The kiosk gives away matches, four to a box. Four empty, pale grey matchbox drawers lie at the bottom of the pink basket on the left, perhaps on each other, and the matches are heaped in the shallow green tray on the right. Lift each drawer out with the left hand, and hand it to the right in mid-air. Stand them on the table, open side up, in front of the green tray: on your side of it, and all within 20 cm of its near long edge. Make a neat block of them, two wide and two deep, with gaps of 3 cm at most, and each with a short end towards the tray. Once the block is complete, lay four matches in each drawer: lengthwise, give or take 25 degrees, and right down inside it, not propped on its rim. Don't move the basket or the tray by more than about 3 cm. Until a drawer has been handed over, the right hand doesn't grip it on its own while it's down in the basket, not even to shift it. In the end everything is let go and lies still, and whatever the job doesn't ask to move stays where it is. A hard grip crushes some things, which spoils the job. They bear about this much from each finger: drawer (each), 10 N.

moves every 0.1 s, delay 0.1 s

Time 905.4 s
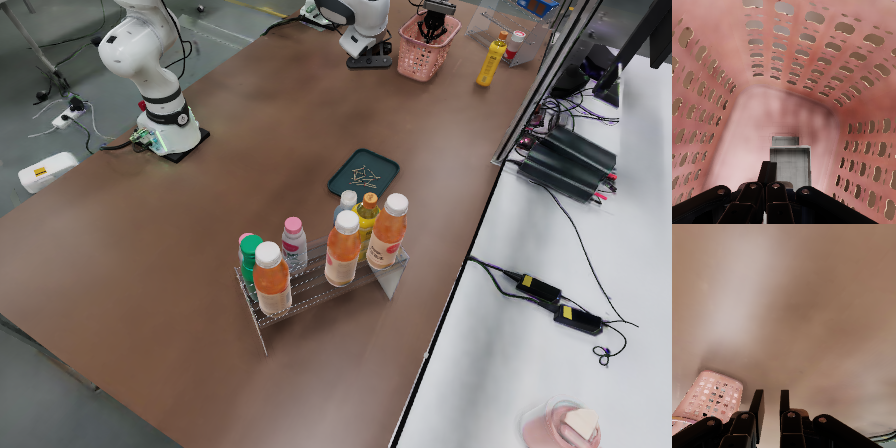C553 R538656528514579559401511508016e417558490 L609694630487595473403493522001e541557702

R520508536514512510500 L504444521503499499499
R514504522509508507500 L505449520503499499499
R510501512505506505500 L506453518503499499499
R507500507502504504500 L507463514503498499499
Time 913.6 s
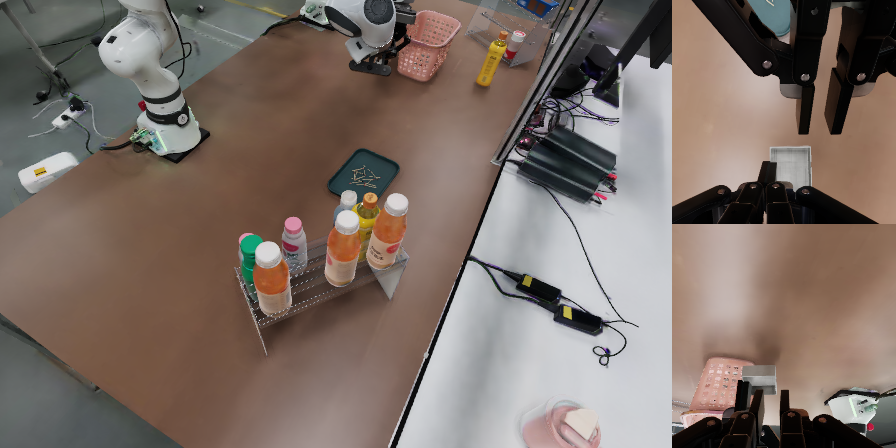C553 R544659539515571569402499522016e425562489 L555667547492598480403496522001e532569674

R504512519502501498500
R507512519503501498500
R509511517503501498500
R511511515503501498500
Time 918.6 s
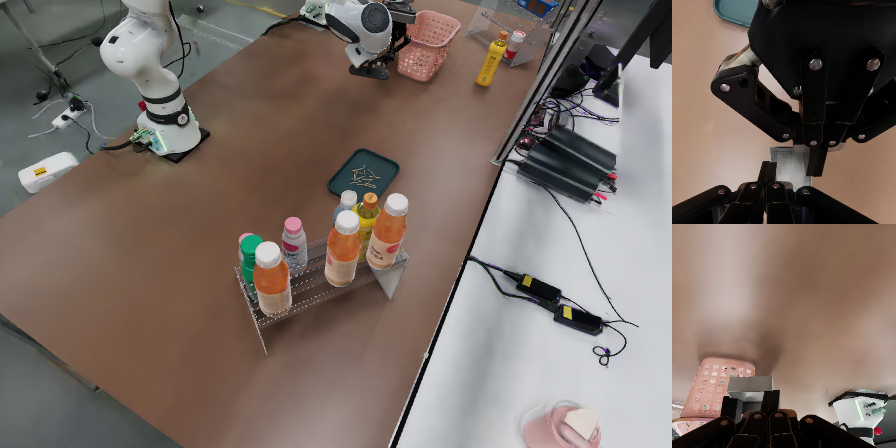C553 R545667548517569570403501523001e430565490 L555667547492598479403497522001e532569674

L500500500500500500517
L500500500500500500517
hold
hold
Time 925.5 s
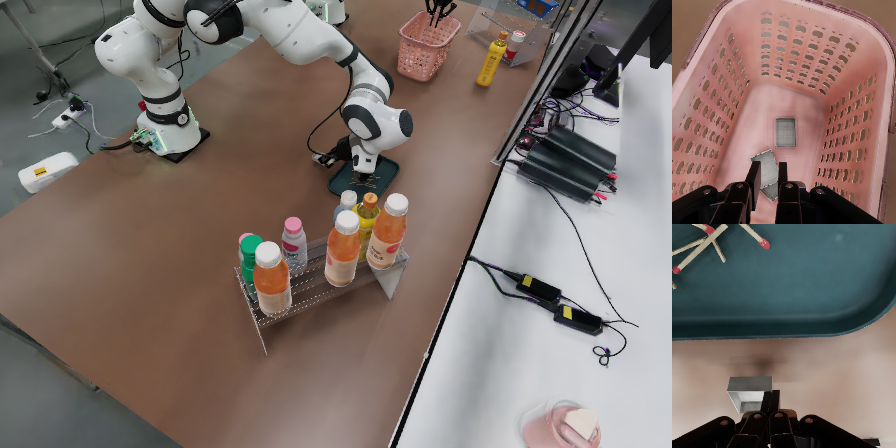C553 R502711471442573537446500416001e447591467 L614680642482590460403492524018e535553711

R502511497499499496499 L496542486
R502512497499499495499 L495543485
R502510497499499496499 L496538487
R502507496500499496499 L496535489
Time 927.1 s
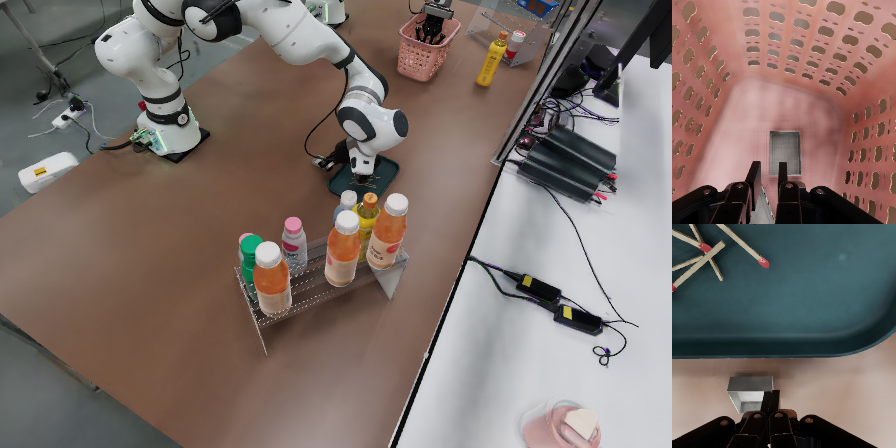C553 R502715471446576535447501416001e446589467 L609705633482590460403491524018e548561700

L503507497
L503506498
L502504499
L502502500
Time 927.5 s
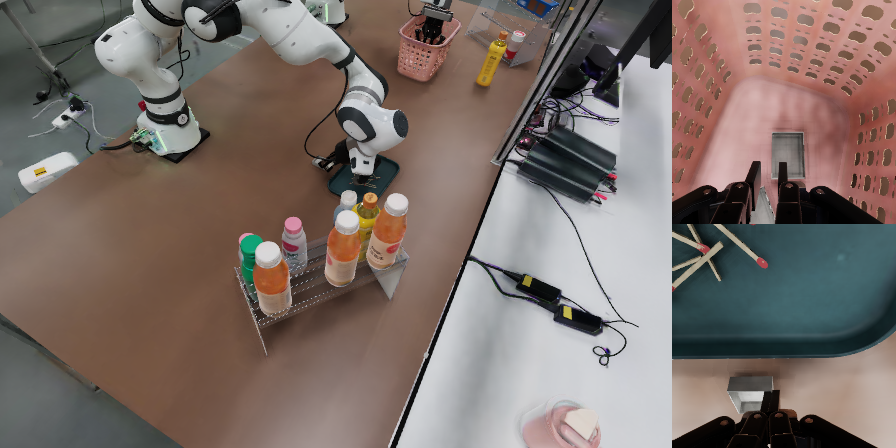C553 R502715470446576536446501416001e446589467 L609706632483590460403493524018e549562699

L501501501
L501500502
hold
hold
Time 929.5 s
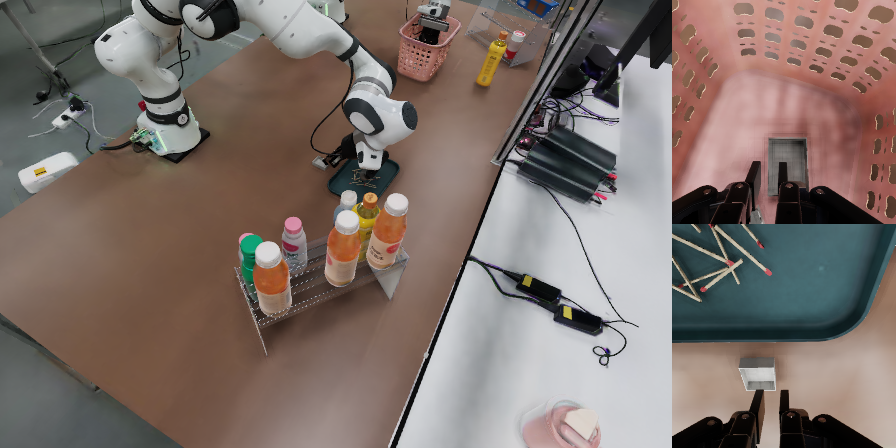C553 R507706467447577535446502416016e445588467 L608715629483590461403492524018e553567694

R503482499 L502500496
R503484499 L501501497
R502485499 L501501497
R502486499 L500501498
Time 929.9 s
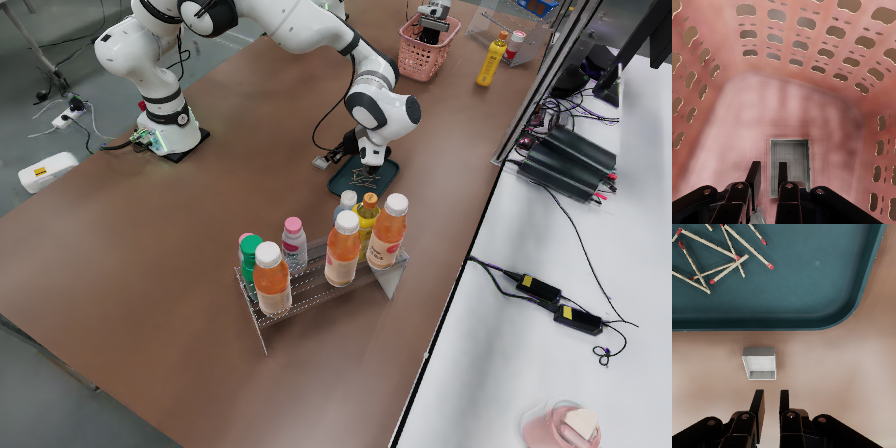C553 R507702467447577535447502415016e445587467 L608715629483590461403493524018e553567694

R502486499
R503486499
R502489500
R502491501
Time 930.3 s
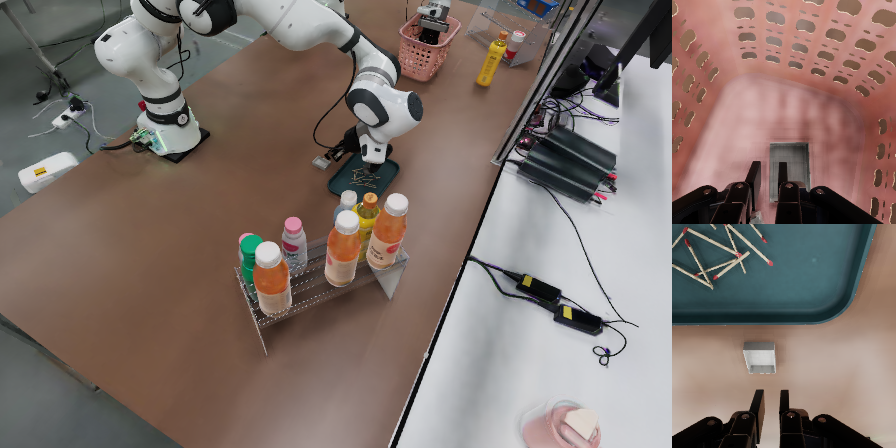C553 R508699466447577535447502415016e444586468 L608715628484591461403493524018e553567694

R501494501
R501495501
R501495501
R501495501
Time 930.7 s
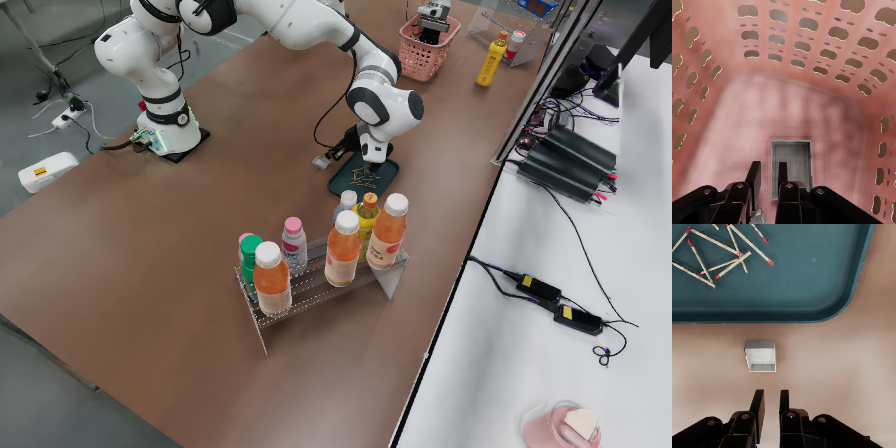C553 R508699466447577535447502415016e444586468 L608715628484590461403493524018e553567694

R501496501
R502498501
hold
R501501501
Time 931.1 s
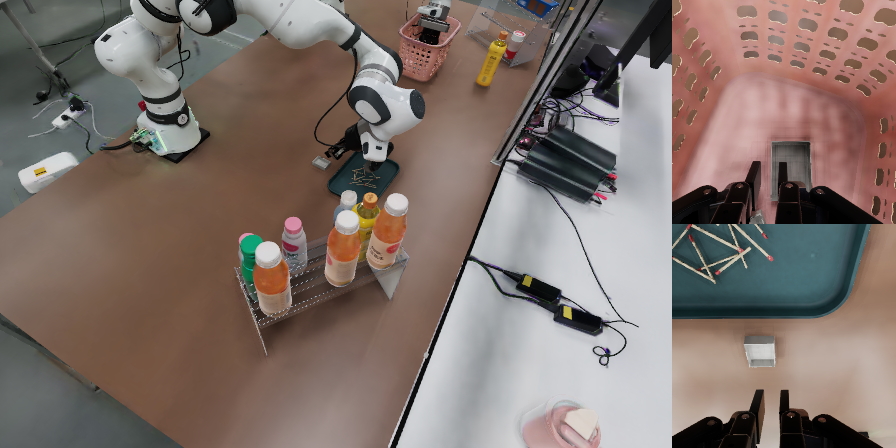C553 R508697466446576535447502415016e444586468 L608715628484590461403493524018e553567694

R501502501
R501502501
R501502501
R501502501
R501502501
R501502501
R501502501
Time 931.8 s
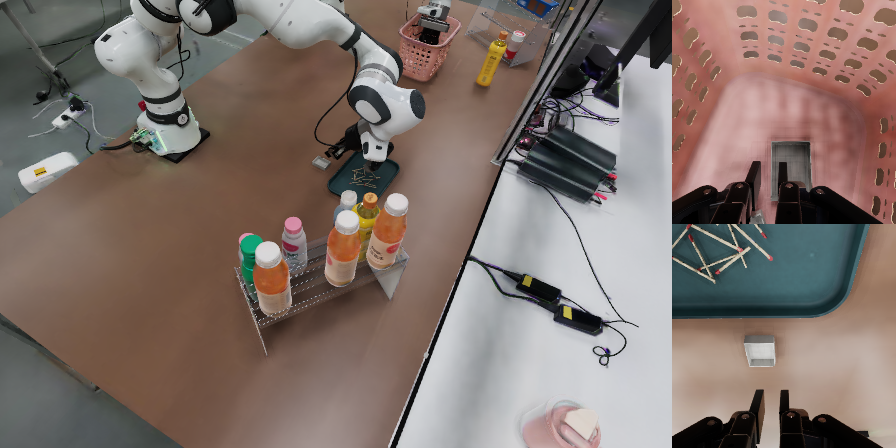C553 R508697466446576535447501415016e444586468 L608715628484590461403493524018e553567694

R501501501
R502501501
hold
hold
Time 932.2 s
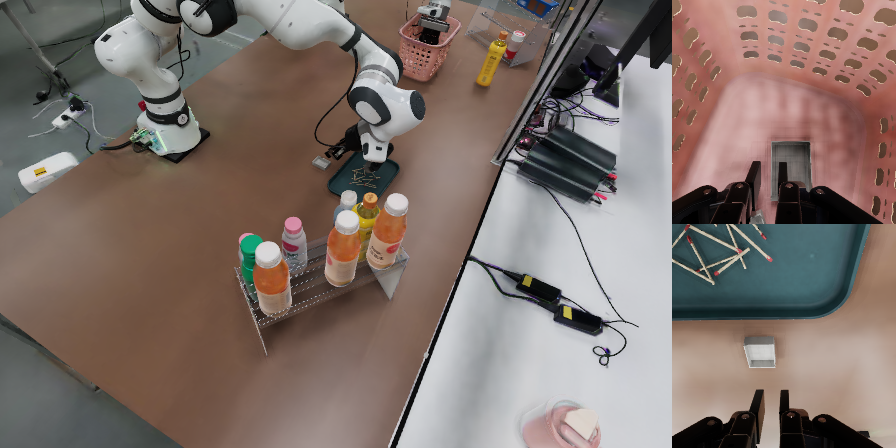C553 R508698466446576535447501415016e444587467 L608715628484590461403493524018e553567694

hold
hold
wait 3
R505493513499506499500 L500500500500500500483
R511486526498512497500 L500500500500500500483
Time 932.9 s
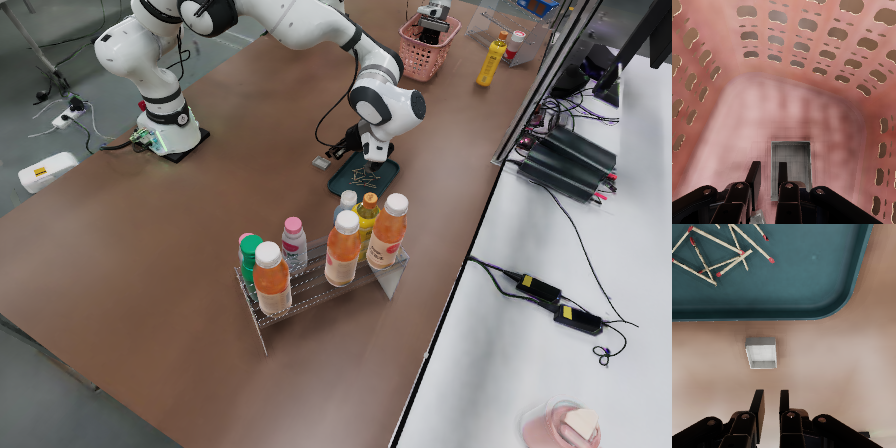C553 R509698467446576536446501416016e445587468 L608715628484590461403493524018e553567694

R519476542496520496500 L500500500500500500483
R523468552494525494500
R522462558494528494500 L501495502
R517460560494529494500 L502490504
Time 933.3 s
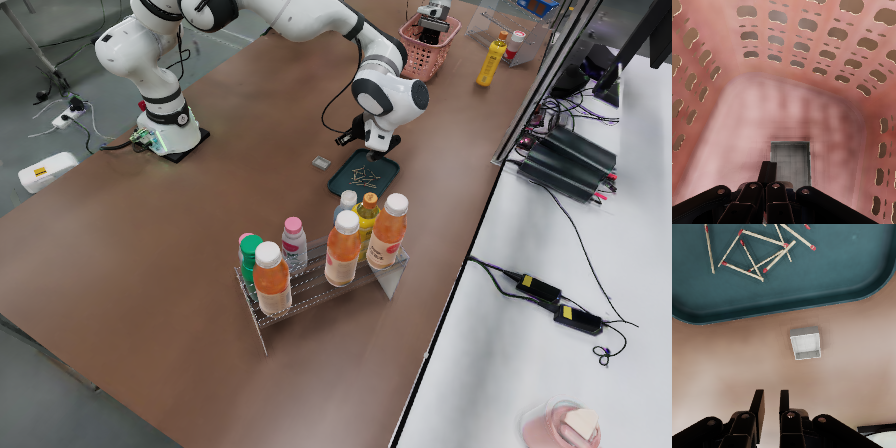C553 R518693479456578545429501429016e444584470 L608715628484590461403493524001e553567694

R514461560495530495500 L504476511
R512463558497531496500 L506461517
R511465557498531498500 L507445524
R511467556500531499500 L506434530
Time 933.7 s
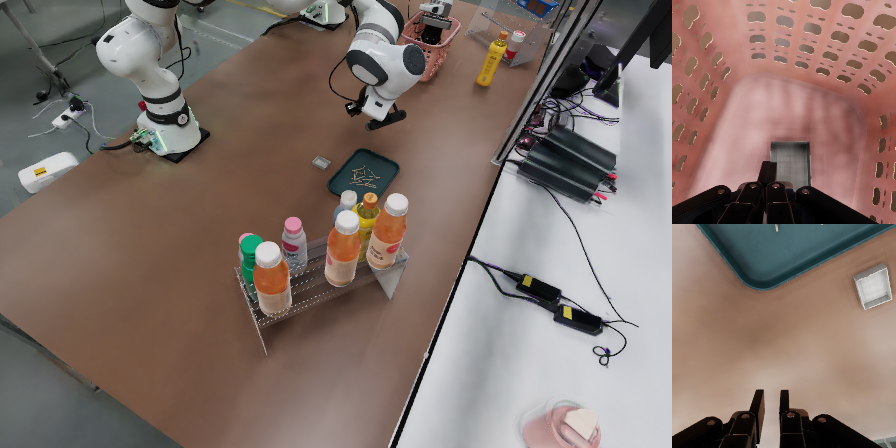C553 R528681499475580554411503455016e438575477 L611711630484590460403494525001e551565696

R513467556501531499500 L503429534
R514468555503531500500 L499429536
R513468554504531500500 L496432537502498501499
R513468553505530501500 L495434537502498501499
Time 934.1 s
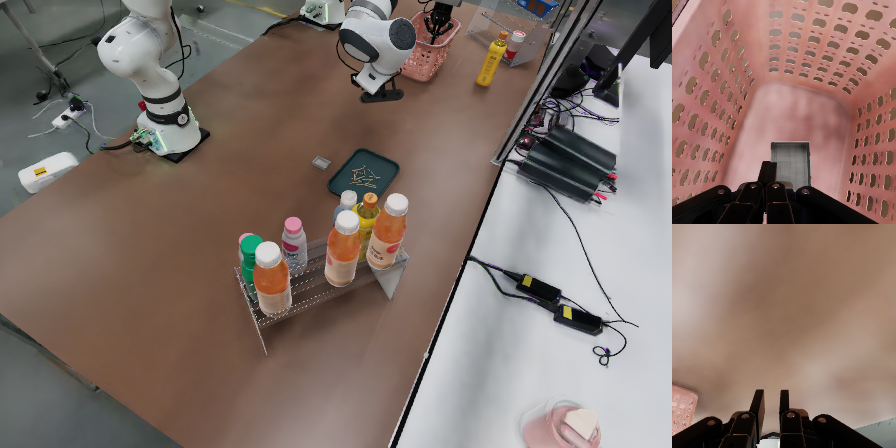C553 R537670519493577563401503486016e433568483 L616692636484589458404495526001e543558704

R510472545505527502500 L495439535503498501499
R507475538504523502500 L495443534503498501499
R503482526503518501500 L495454528503497501499
R500487516502514501500 L495463523503497501499
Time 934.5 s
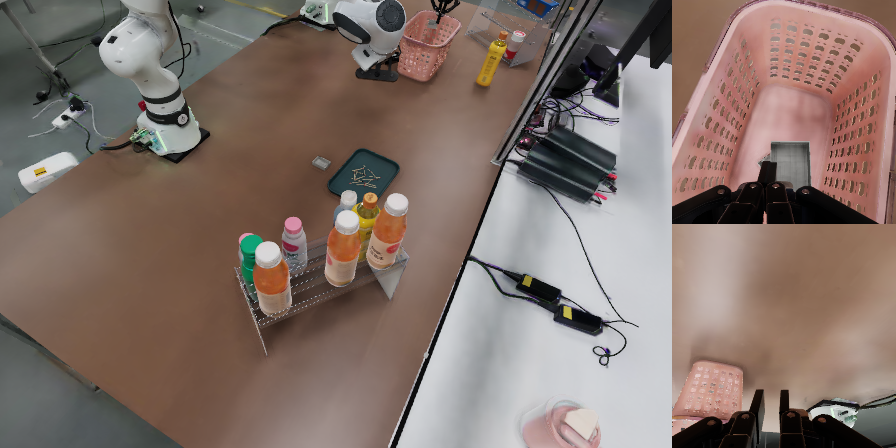C553 R544661536508571570401500512016e429565487 L618674644484589458404495526001e534552712

R496494505500510500500 L494478517504497502499
R493498497498506499500 L493489512504498502499
R492500494498504499500 L494495509504498502499
R491500493497503499500 L494498507504498501499
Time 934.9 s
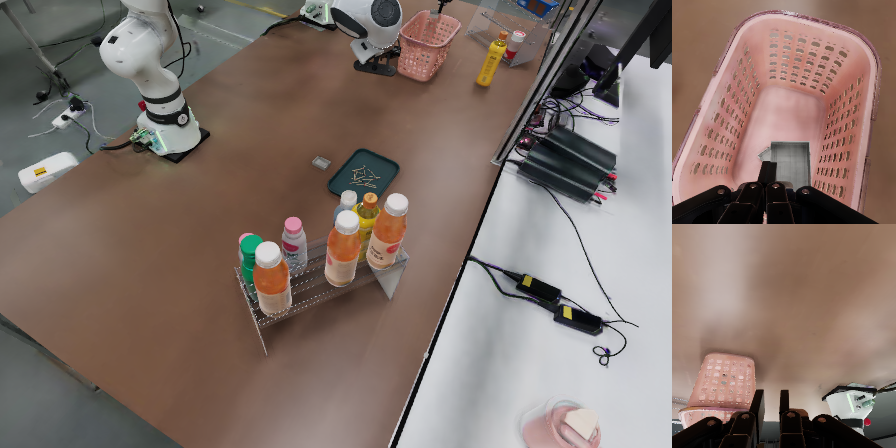C553 R546658540513569571402498520016e428564489 L618667648484589458404495526001e530551715

R491499493497503499500 L495497507504498501499
R491499493497502498500 L495497507504498501499
R490500494497502499500 L495497505503498501499
R490501496 L496496503
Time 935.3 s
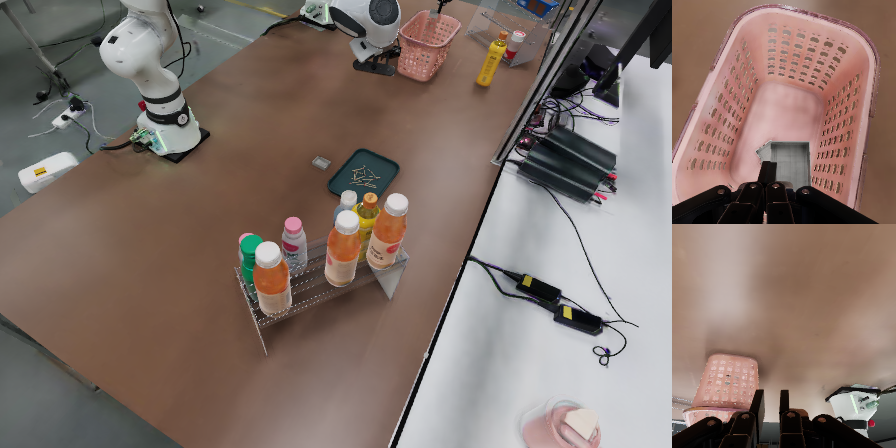C553 R546658539515570570402499521016e427563489 L618667649483590460403493525001e530551716

R492502497 L497497502
R496502499 L497498501
R499502499 L497500501
R502502500 L498502501
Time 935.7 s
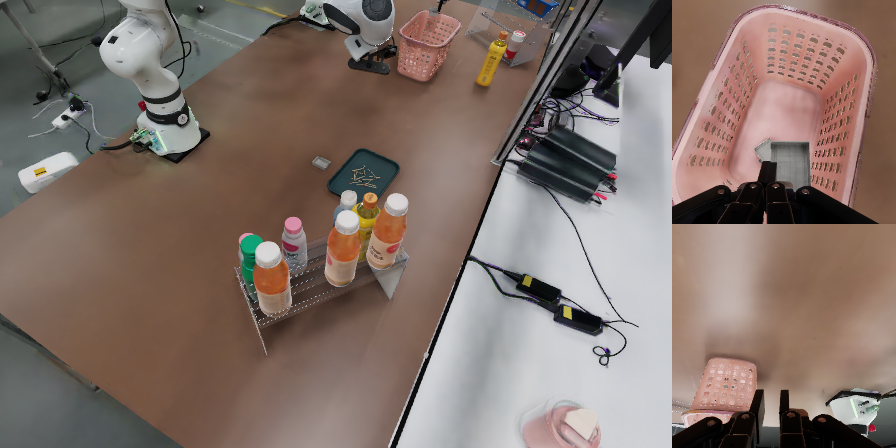C553 R543658539516571568403500522016e424561490 L617666649484590460403493524001e529550716

R503501500 L499502500
R503501500
R503501500
R503501500
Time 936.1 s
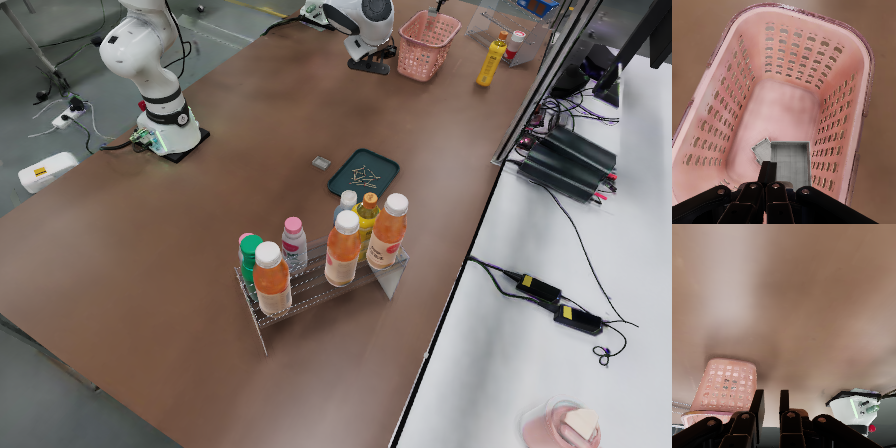C553 R543658538516571568403500523016e424561490 L617666650483590461403492524001e528550716

R503501501
R503501501
R503501501
R503501501
R503501501
R503501501
R503500501
R503500501
R502499501
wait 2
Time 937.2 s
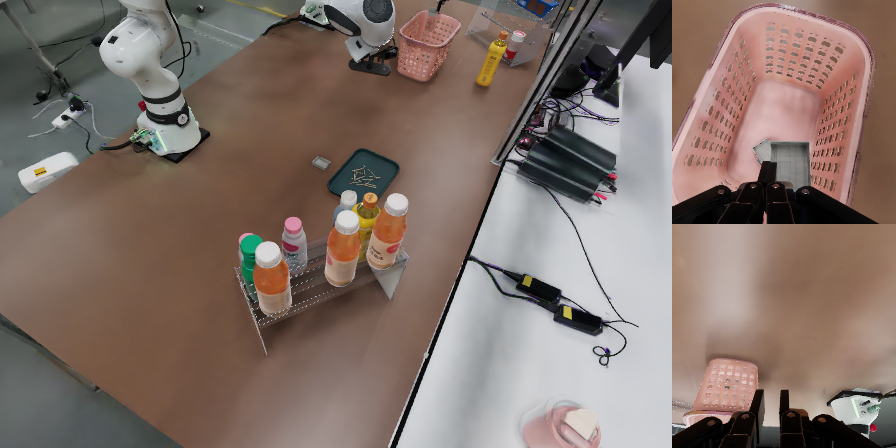C553 R544658538516571568403500523016e425562490 L617666649484590461403493524001e528550716

hold
R498500501
R498500501
R498500501 L493500488
L486500475
L475500457
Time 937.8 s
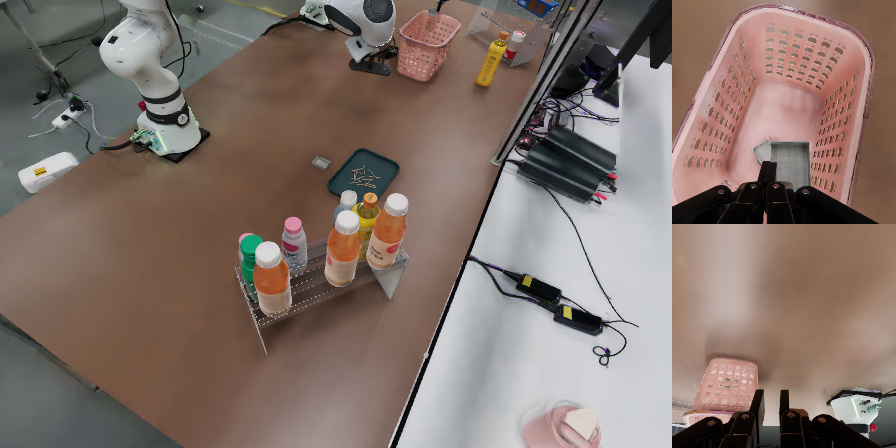C553 R544658539516571569403500523016e425562489 L616666648484591461403493525001e528550716

L467501444
L462500437499498500499
L460500435498497500499
L460499436498497500499
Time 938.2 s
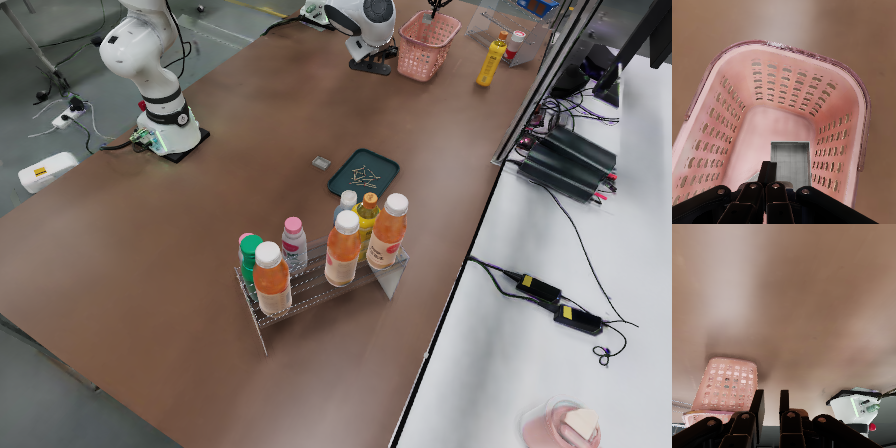C553 R544658539516571569403500522016e425562489 L607667632484591462404494526001e527550713

L460499438498497501499
L461499438498497501499
L463500437498497502499
L464502435498497502499
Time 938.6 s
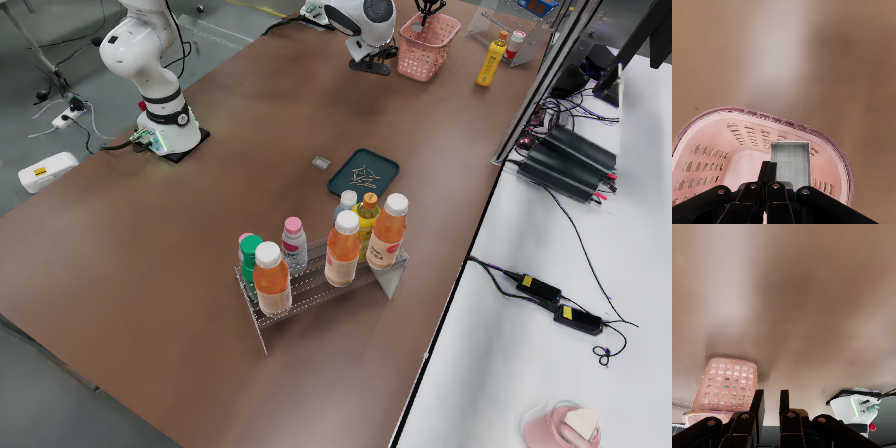C553 R544658539516571569403500522016e425562489 L594666613486591462403496526001e524550710

L466504433498497503499
L468504430498497503499
L469505428498497503499
L470505427499498502499
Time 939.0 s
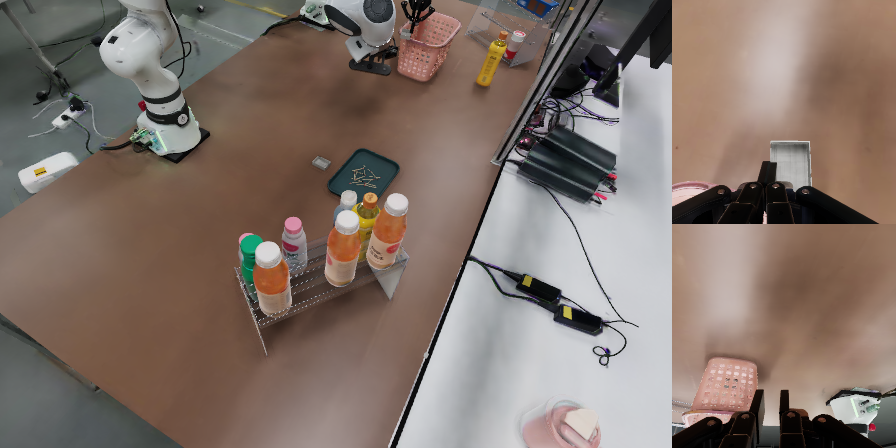C553 R544658539516571569403500522016e425562489 L581665595487591460403497524001e524551705

L471506427
L471506427
L471506427
L472506428
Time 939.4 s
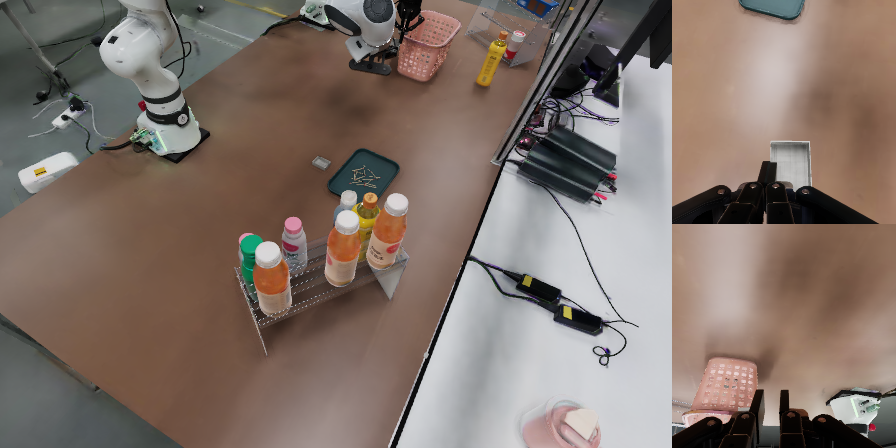C553 R544658539516571569403500522016e425562489 L569665576487591460403497524001e526554697

L473506429500498502499
L478507437
L482507444
L490507457
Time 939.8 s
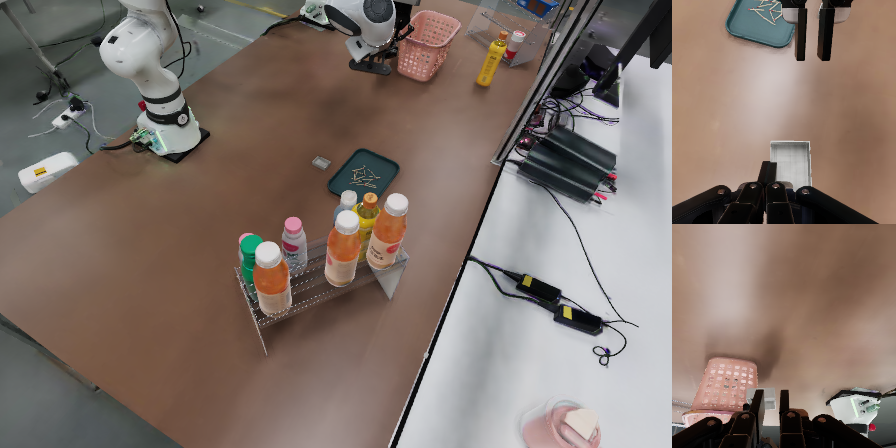C553 R544658539516571569403500522016e425562489 L558665558487591460403497524001e528559688

L495507467
L501506478
L504506487
L506505492
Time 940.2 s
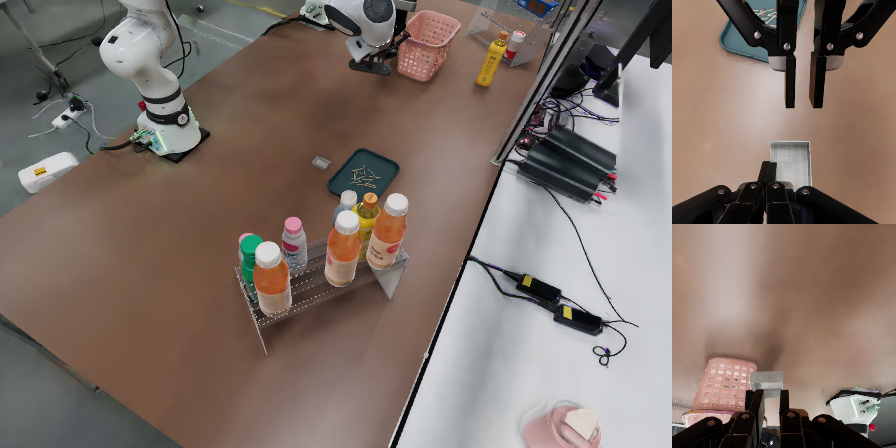C553 R544658539516571569403500522016e425562489 L554665550487590459403497524001e529562683

L506505494
L505505495
L505506495
L504506495
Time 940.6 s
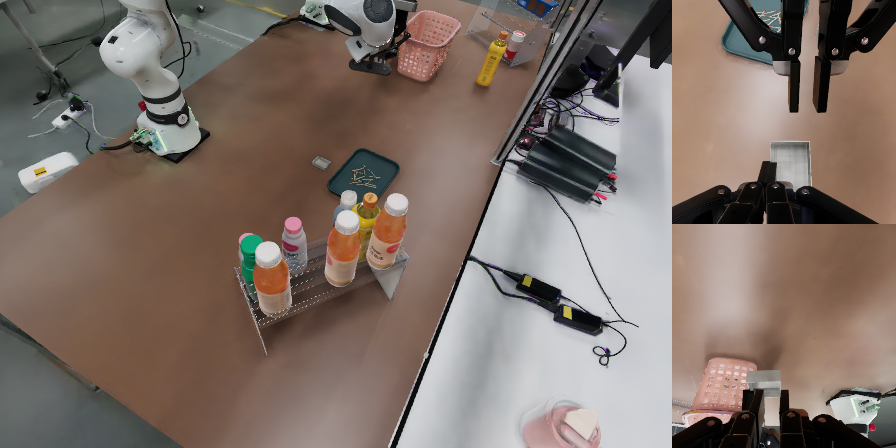C553 R544658539516571569403500522016e425562489 L555665549487590459403497523001e530562682

L502505497
L501503498
hold
L499498501
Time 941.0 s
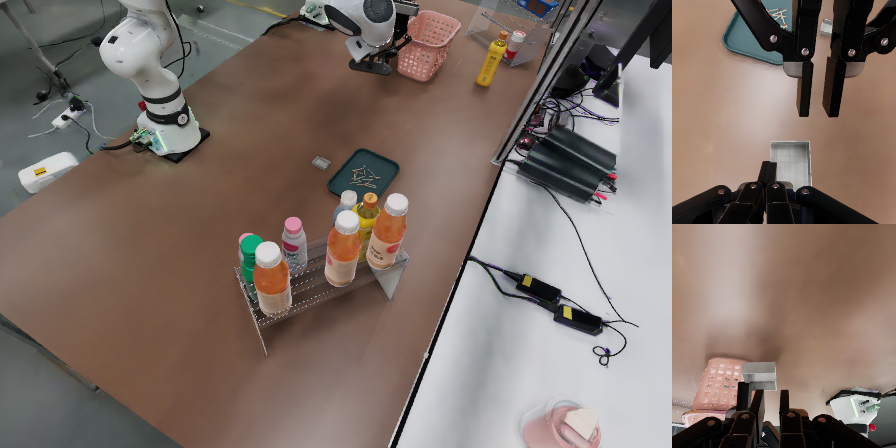C553 R544658539516571569403500522016e425562489 L555667547487590459403496522001e531564680

L499498502
L499498503
L499499503
L499499503
L499499503
L499499503
L499499503
L499499503
L499499503
L499499503
L499499503
L499499503
L499499503
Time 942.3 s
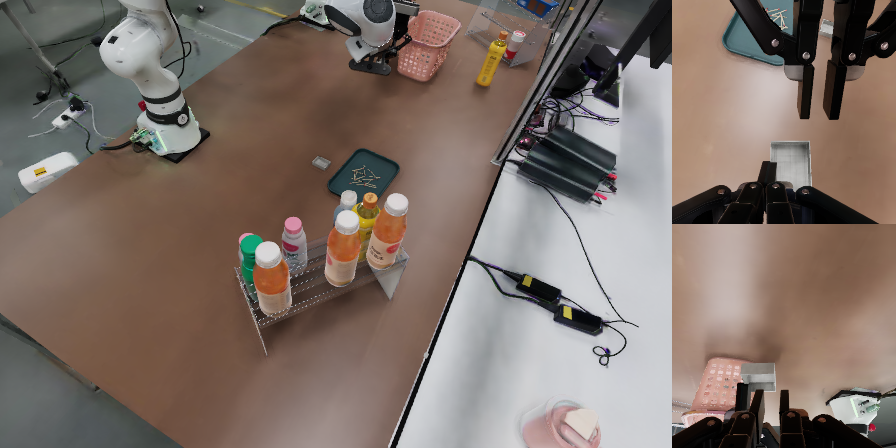C553 R544658539515571569403500522016e425562489 L555667547486590460403495522001e531564680

L500500502
hold
hold
hold
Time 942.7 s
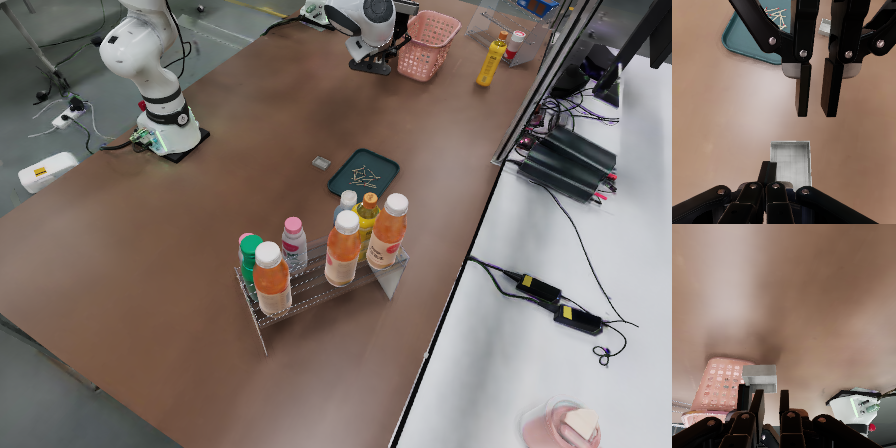C553 R544658539515571569403500522016e425562490 L555667548486591460403495522001e531564680

hold
R501506507
R502510513
R503514518499501500500
R505513516
R507514515
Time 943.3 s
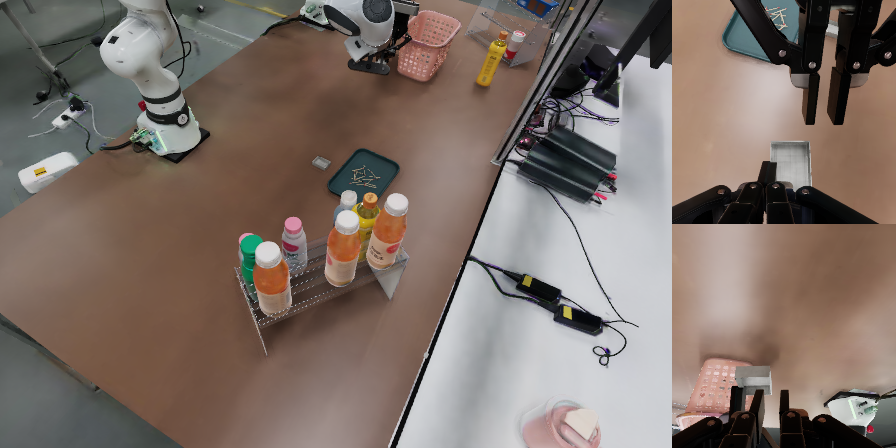C553 R543660541515572568402500521016e425562490 L555667548486591460403495522001e531564680

R509514512
R510514511
R511512509
R511513510
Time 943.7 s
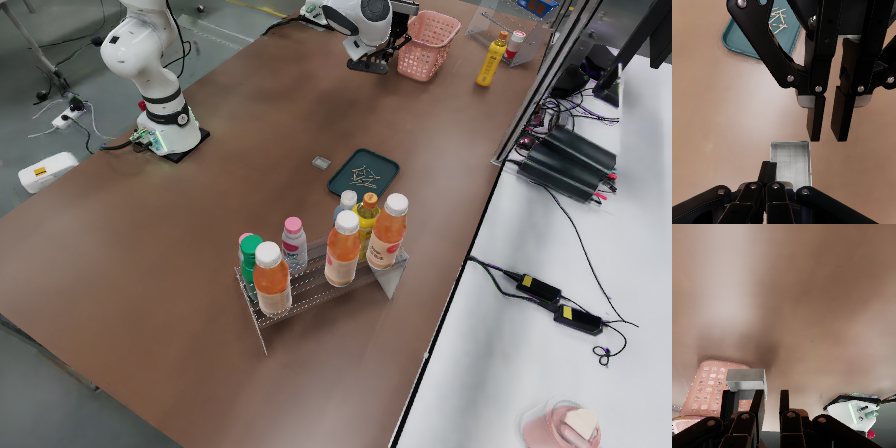C553 R542662544515572567402500521016e425562491 L555667548486591460403495522001e531564680

R512513510
R512513512
R512513512
R512511511
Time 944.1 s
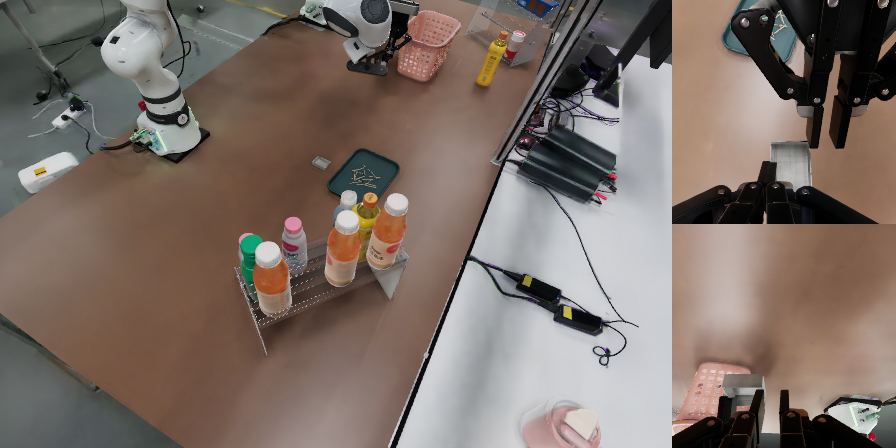C553 R542664545515573567402500521016e426563491 L555667548486591460403495522001e531564680

R512508509502502500500
R512506507502502500500
R512505506502502500500
R512505506502502500500
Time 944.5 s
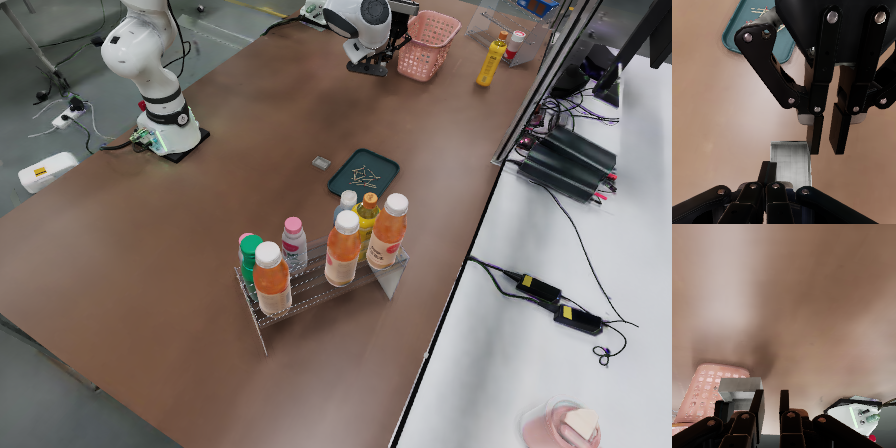C553 R542665546514573567402500521016e427563492 L555667548486591460403495522001e531564680

R512505506502502500500
R512504506502502500500
R511502506502502500500
R508501504
R505499502
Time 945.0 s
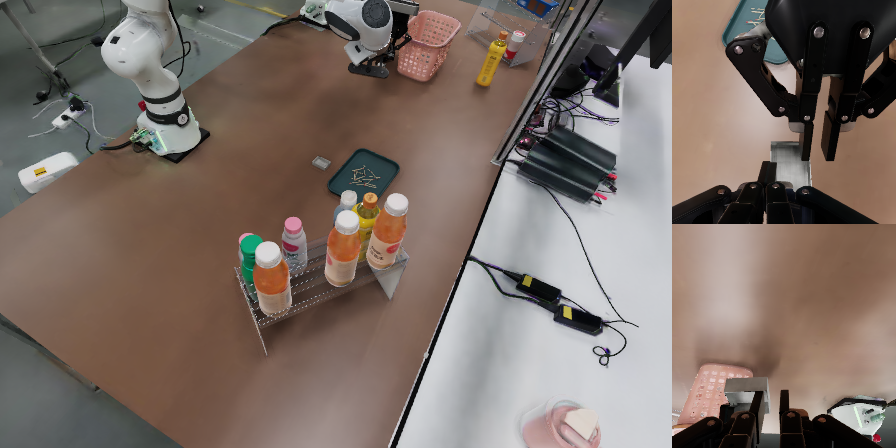C553 R545667547515572568403500522016e429565491 L555667548486591460403495522001e531564680

R502498501
R500498500
R498498500
R497499500
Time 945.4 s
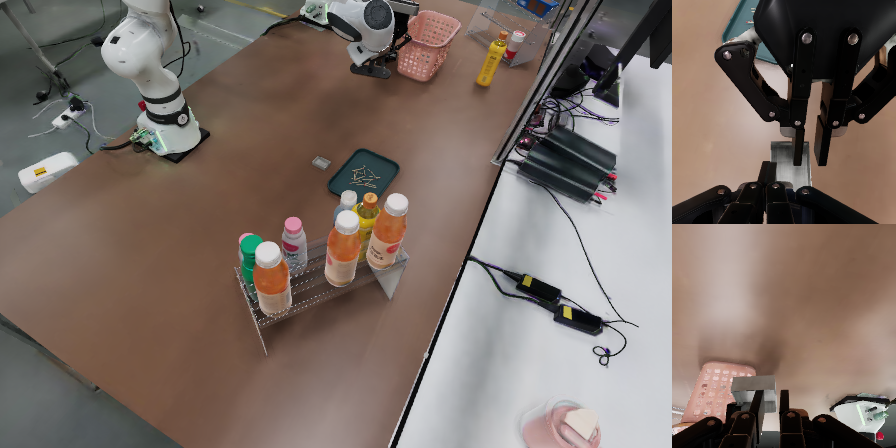C553 R546667547516571568403500523016e430565491 L555667548486591460403495522001e531564680

R497499500
R497499499
R497499499
R497499499
R497499499
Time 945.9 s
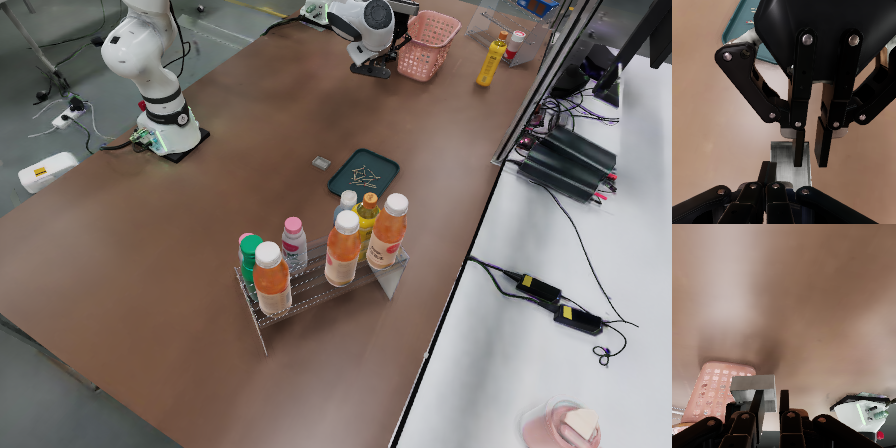C553 R546667547516571568403500523016e430565491 L555667548486591460403495522001e531564680

R497499499
R497499499
R497499499
R497499499
R497499499
R497499499
R497500499
R498500499
R498500499
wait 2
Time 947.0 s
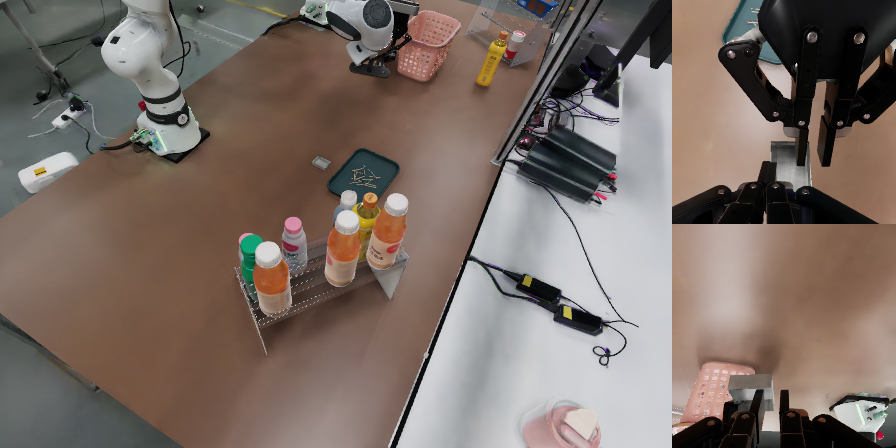C553 R545666547516572568403500523016e429565491 L555667548486591460403495522001e531564680

R500501499500500500485
R501501499500500500485
R501500499500500500485
hold
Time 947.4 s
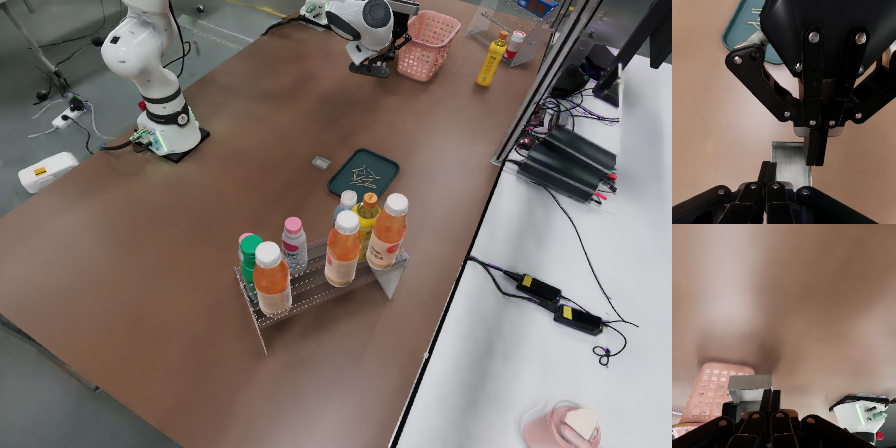C553 R545666547516572568403500523001e429565491 L555667548486591460403495522001e531564680

hold
hold
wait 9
L500500500500499499517
L500500500500499499517
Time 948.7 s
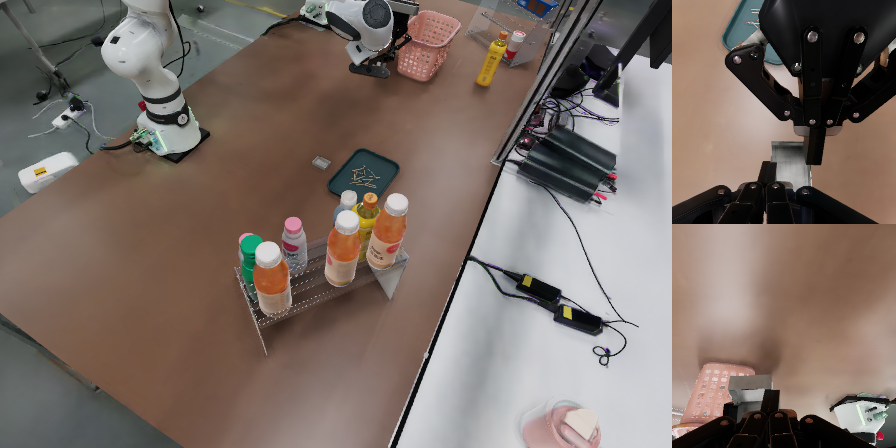C553 R545667547516572568403500523001e429565491 L555667548486591460403495522001e531564680

L500500501500500500517
hold
hold
hold
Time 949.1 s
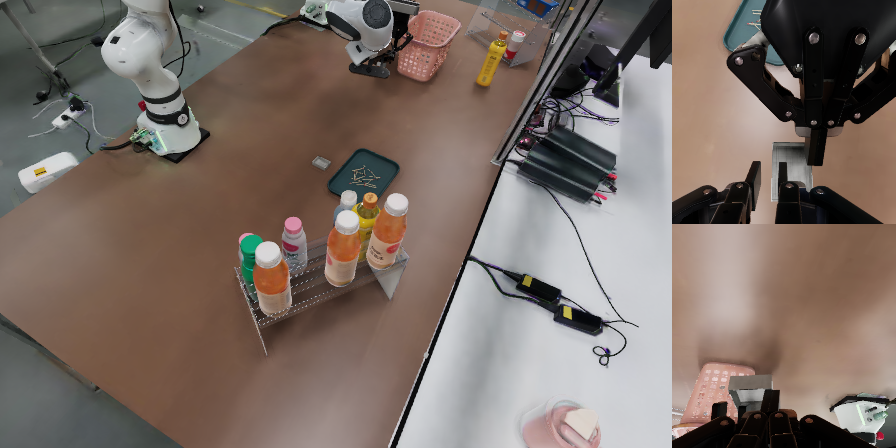C553 R545666547516572568403500523001e429565491 L556666548487590459403496522018e531563681

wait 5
L501490507
L502479514
L506475535501499500500
L509474555
R496502482 L512480567505490504500
R491503465499498500499 L512487571508481508500
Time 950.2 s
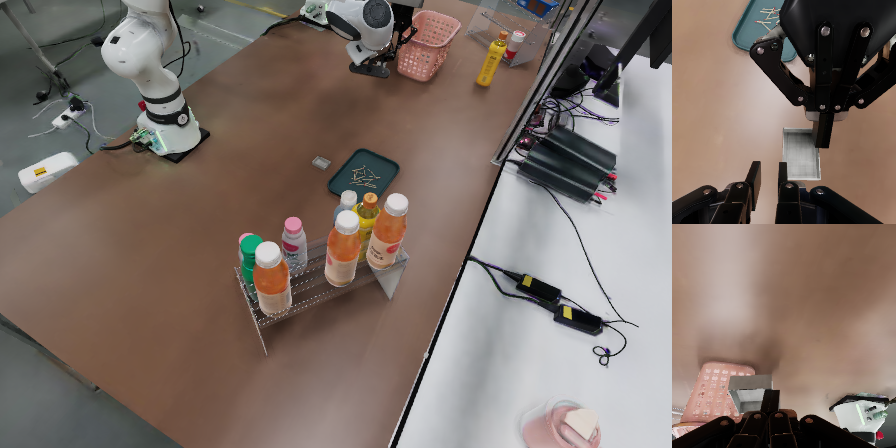C553 R545666547516572568403500523001e429565491 L560662553488591460402496520018e530561685

R478509448496491500499 L511493560510472511500
R465515438493482498499 L510496546511466513500
R452521436491474498499 L510498535512464513500
R445525440490470497499 L511500530513463512500
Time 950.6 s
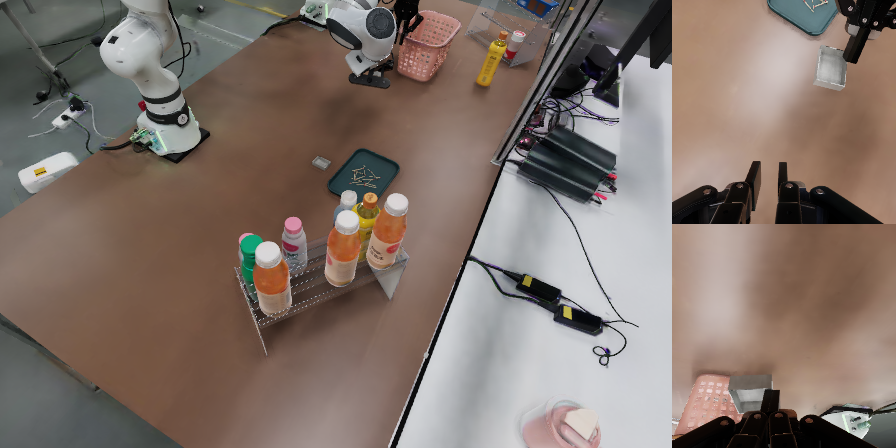C553 R541669533509574567401499514001e429565488 L566661569489593466401485492018e527556693

R442527445491467498499 L514500528513463511500
R442528448492465498499 L515498526513463510500
R442528448495464499499 L516496524513462508500
R444529448497464499499 L516495523513462507500
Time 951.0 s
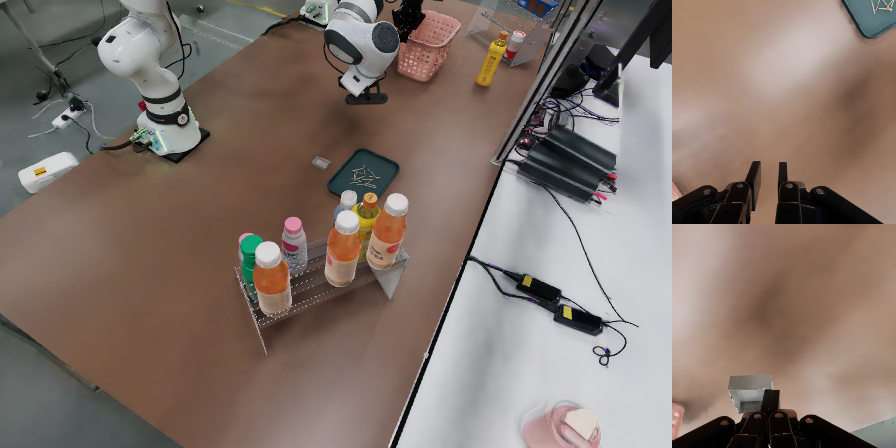C553 R524676516487579560402499481001e428565484 L572663577489596475415478452018e528556694

R446531447500464500499 L515495521513462506500
R448534447502464502499 L515496521513462506500
R449535448505464503499 L516497520513462505500
R451536448507464504499 L518498519513462504500
